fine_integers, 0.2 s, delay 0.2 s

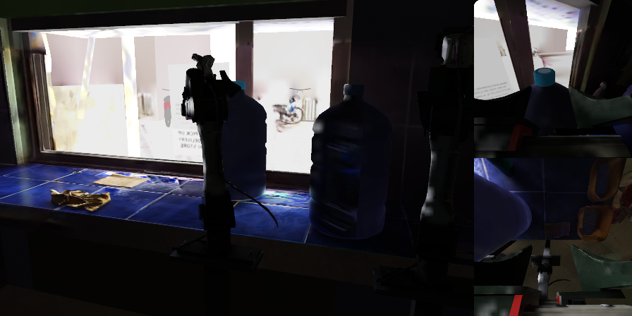R 275 -294 327, 49 -1 -87, 0 -100 1, 87. L 499 389 430, 81 -46 35, -50 -87 1, 86. Camera -852 -73 475, 93 30 -22, 31 -95 0
27484,-29412,32667,30257,96,7934,8690,49909,38913,42958,15278,-3900,22026,8582

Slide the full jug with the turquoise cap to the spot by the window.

27493,-29400,32691,30253,106,7953,8700,50113,39997,42908,15392,-3450,22417,8696
